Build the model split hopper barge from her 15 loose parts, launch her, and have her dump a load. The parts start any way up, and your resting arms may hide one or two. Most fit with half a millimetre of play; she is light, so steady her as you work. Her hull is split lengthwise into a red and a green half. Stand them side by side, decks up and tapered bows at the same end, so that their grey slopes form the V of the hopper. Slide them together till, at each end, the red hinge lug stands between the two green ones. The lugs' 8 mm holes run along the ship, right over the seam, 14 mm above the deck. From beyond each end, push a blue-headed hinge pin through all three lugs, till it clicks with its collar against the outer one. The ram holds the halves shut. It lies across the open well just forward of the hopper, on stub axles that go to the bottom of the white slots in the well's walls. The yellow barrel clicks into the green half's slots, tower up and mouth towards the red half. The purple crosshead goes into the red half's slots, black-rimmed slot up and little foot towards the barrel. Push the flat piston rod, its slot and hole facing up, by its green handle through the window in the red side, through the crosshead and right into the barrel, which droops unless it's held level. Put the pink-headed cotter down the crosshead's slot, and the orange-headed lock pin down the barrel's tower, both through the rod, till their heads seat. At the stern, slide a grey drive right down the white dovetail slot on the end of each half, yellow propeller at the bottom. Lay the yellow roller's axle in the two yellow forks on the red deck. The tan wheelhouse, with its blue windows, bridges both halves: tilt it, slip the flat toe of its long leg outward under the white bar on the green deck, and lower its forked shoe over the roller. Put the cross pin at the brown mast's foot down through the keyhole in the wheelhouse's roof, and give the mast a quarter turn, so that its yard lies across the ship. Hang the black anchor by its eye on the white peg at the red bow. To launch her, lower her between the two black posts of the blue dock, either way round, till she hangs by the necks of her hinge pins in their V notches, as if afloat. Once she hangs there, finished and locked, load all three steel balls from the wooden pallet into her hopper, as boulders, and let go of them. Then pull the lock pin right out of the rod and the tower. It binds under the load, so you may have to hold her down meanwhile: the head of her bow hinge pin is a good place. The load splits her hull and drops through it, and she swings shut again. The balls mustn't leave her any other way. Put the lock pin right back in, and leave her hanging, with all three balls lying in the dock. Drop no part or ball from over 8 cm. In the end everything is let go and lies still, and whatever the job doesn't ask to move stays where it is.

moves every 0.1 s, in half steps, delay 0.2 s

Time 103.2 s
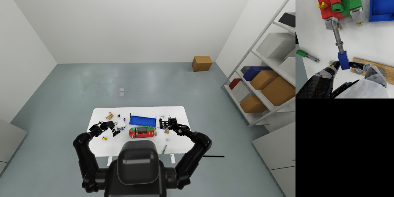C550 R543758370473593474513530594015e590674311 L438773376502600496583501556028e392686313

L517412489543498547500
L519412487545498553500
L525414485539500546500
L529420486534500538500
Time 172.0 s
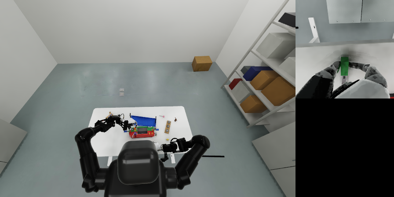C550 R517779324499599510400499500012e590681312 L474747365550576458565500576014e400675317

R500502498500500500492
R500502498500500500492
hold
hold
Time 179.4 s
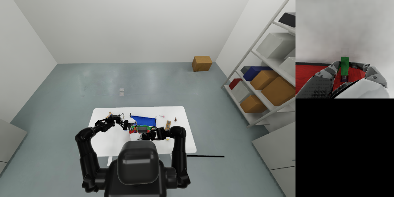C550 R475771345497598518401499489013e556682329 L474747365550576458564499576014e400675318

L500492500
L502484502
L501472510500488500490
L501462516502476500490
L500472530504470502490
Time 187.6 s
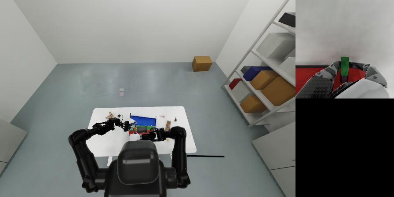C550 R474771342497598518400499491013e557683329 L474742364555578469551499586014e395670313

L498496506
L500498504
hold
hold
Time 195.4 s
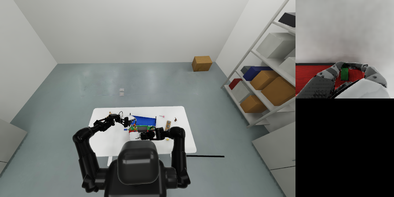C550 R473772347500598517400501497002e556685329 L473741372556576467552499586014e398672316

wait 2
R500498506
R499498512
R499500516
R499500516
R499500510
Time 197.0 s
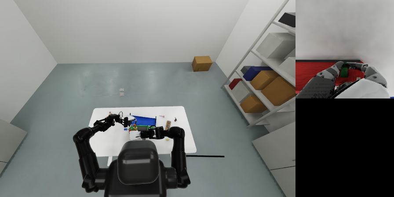C550 R473771350500599517400500497002e555685329 L473742372557575467552499586014e399674316

L500514500
L500506500
hold
hold
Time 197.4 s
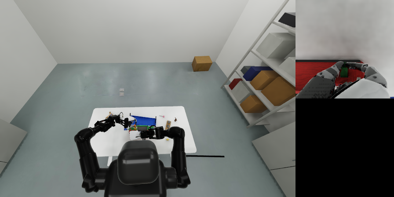C550 R473771350500599517400500497002e555685329 L474746372558575466552499586014e399676317

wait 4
L500510500
L500518500
L498526498
L500526498
L500528498
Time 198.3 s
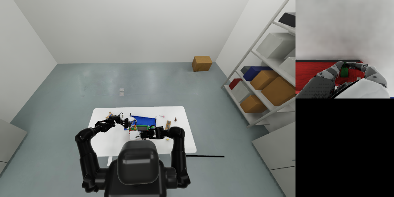C550 R473771350500599517400500497002e555685329 L473748372557575467552498586014e400677317

L500528500
L500528500
L500526498
L500514498
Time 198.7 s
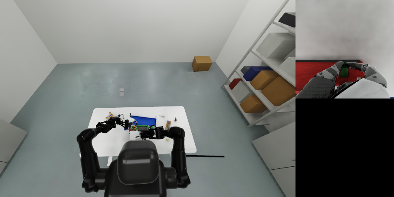C550 R473771350500599517400500497002e555685329 L473753372557575467552498586014e400680318

L500504498
hold
hold
R500490494 L500502500498500500524
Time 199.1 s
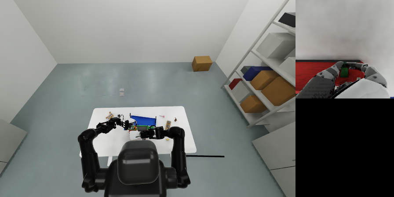C550 R473771350500599517400500497002e555685329 L473755372558575467552498586014e401682319

R501480488 L500502500498500500524
R510458495498504502500 L498492502500500500516
R522442503498510504500 L494478506500500500505
R540422527496522508533 L473458514502498502500
R555410543493532512533 L455446521506498504500
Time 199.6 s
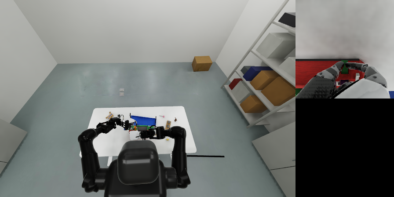C550 R473766348499599516400499499002e558682328 L473755372557575466552499585028e401681318

R572410563491542515518 L418448527513494511505
R580418567489546517505 L390458527517492517505
R590438576487552517500 L372464528521488521500
R595454580487556519500 L372466528525488524500
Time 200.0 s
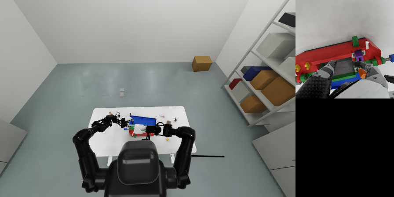C550 R484749356493599509403491522028e571675324 L462747375553580471551498586030e396675315

R601474582485560521500e564518462 L372468528526488526500
R605488585483562521500e554526465 L372468528528486528500
R607504581481564521500 L372468528528486528500
R603508580481564523500 L372468526526486528500
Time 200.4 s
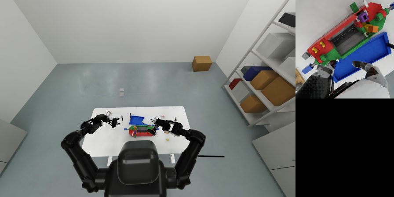C550 R498740370482598505418482554029e583674317 L439743379541590486546493589030e388668307

R601510578483562523500 L372470526524486526500
R603510578483562521500 L374470524525488524500
R599520578483560521500 L386474523519490519500
R598530576483558521500 L399478520515492513500
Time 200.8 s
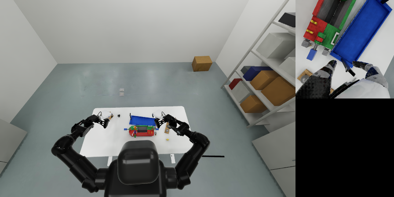C550 R518740386467594503454481586029e590678312 L414739384522597507541485590030e381664298

R588554569483552519500 L429484514509496509500
R580568565485550519500 L449492507504496504500
R567588554485544517500 L478496505
R559598548487540515500 L490498501
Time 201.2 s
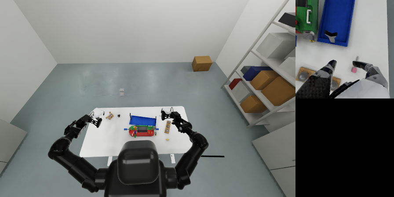C550 R540746405454588510500489599029e589685314 L394734389510598519538479590030e379664294

R540596536489530511500
R526588528492520508500
R505566514494508506500
R492548504
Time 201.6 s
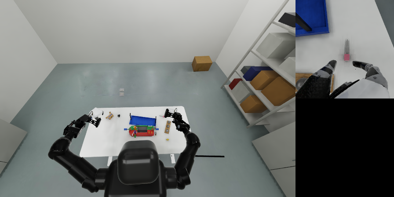C550 R552761414450585516525497597029e583695318 L392734389510598519538478590030e379665294

R488526499
R494512498
R498504498
hold
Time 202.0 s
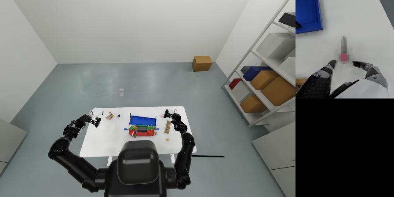C550 R552770416448584516529500596029e576701320 L392734389510598519538478590030e378665294

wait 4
R498512500
R494522500
R490534499
R486540501
R488534501
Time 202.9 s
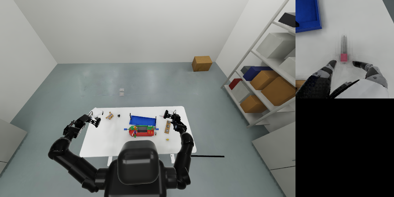C550 R552772416448584516529500596029e576703321 L392734389510598519538478590030e378665294

R488526499
R494512500
R496506500
R500500500500500500468
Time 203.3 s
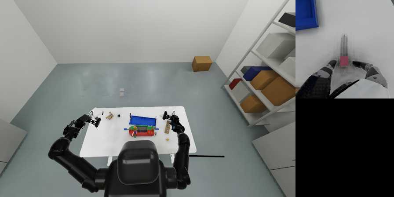C550 R550778416448584516529500596029e570707322 L392734389510598519538478590030e378665294

R500500500500500500468
R500500500500500500492
R500500500500500498492
R502500500500500498492
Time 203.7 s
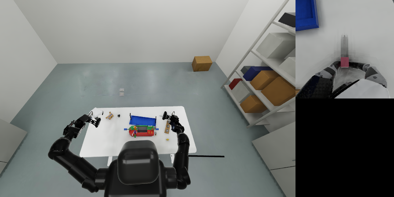C550 R549779416448584516529500596013e570707322 L392734389510598519538478590030e378665294

hold
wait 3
R500490500
R500478500
R494450498504496498492
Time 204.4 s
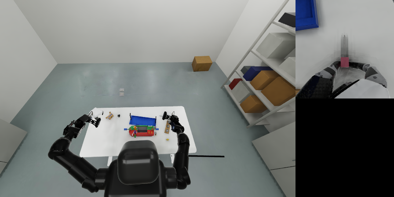C550 R549779416448584515529500596013e571707322 L392734389510598519538478590030e378665294

R488428495508490496492
R481402491515476491492
R475386486521466485492
R465374484525456481492
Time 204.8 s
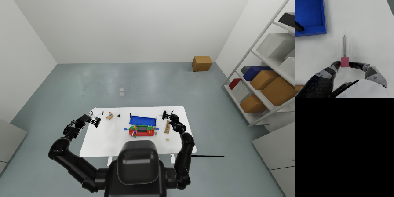C550 R547770414450586514522497598013e577700320 L392734389510598519538478590030e378665294

R463372482527450480492
R449380475529444480492
R440390468531442480492
R424412461531440480492
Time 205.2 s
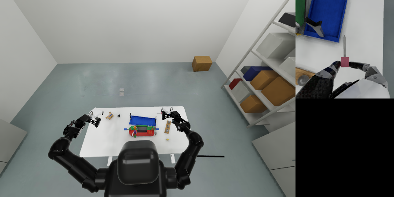C550 R540750410457589513492483598013e585688317 L392734389510598519538478590030e378665294

R416428457529438480492
R407454450527436482492
R401470448527436484492
R393488441523434483492
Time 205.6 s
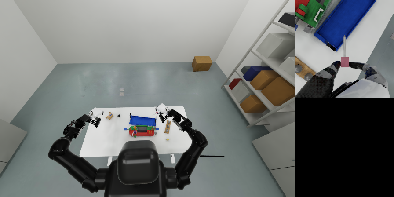C550 R524733400467593515443468576013e587679315 L392734389510598519538478590030e378665294

R387492439523434483492
R385494439523436485492
R384496437521436487492
R384502437517440487492
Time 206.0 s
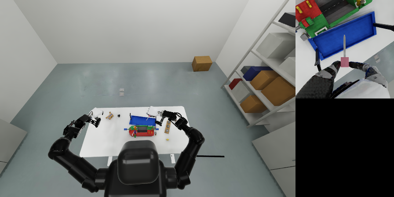C550 R504731388472595517412468536013e580677319 L392734389510598519538478590030e378665294

R384506437515446489492
R397508444512456493492
R411510451508466494492
R436508464506478496492
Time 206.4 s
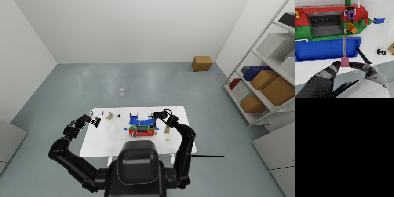C550 R486732378474595517404474499013e570676325 L392734389510598519538478590030e378665294

R454506473504486498492
R477502489502494500492
R490498495
R496496500
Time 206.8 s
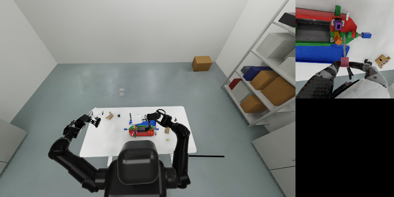C550 R473735370474595517404477482013e561677328 L392734389510598519538478590030e378665294

R496496500
R496496500
R498496500
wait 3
R498504494502506496492
R501508490505510490492
R503510484513518483492
R503510484521524479492
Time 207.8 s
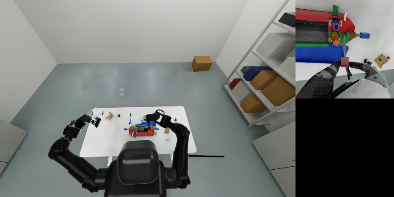C550 R472735370476595519404479484013e561675327 L392734389510598519538478590030e378665294

R499510478539522478492
R499512478553520477492
R498514472561508486492
R494520472565498492492
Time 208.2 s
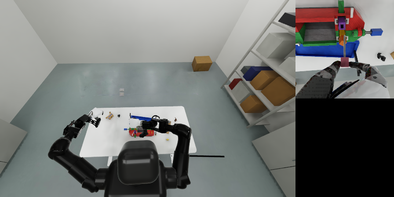C550 R473738368496591542400496499013e560669326 L392734389510598519538478590031e378665294

R496530474548496499492
R494538474532492502492e471536514
R499540484514496501492e479528509
R497536488
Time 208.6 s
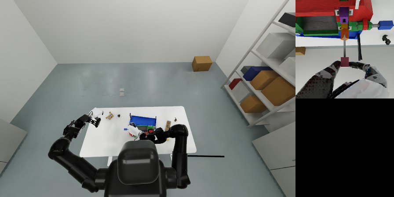C550 R472740365500568573400500500013e555670327 L392734389510598519538478590031e378665294

R498520496
R500510498
R500510500
R500520500
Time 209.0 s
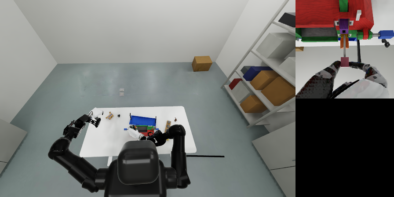C550 R472746364499563577400500499013e552674329 L392734389510598519538478590031e378665294

R500526498
R500526496
R502520496
R504520494
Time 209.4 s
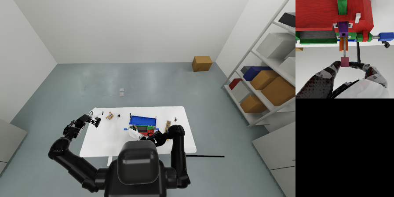C550 R472748364498562578400499499013e552676329 L392734389510598519538478590031e378665294

R506520492
R506520492494500496492
R506518492494500496492
R506518492496500496492
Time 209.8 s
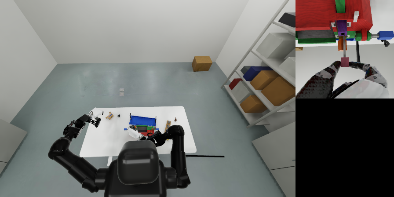C550 R471748365498561579400498499013e551677329 L392734389510598519538478590031e378665294

R507518490
R507520490494500496492
R507520490494500496492
R506518492494500496492
R506518492494500496492
R507518490
R507518490
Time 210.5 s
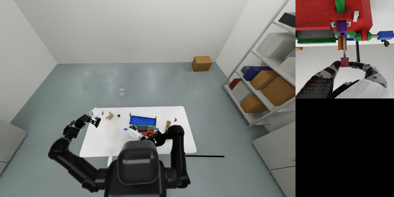C550 R471748365498561579400498499013e551677329 L392734389510598519538478590031e378665294

R507514490
R507508490
R506502492
R504496492
R504492496
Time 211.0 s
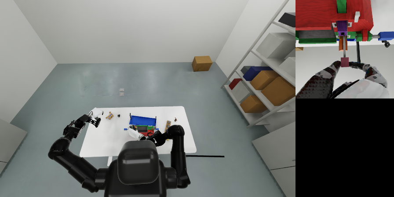C550 R472748364498562578400499499013e551676329 L392734389510598519538478590031e378665294

R502486500
R502490500
R500496500
hold
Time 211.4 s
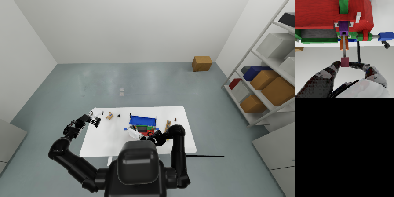C550 R472747363499564577400500498013e552675329 L392734389510598519538478590031e378665294

hold
R502500500504500500492
R502500500508498500492
R500504498508496498492
R500504498508498498492
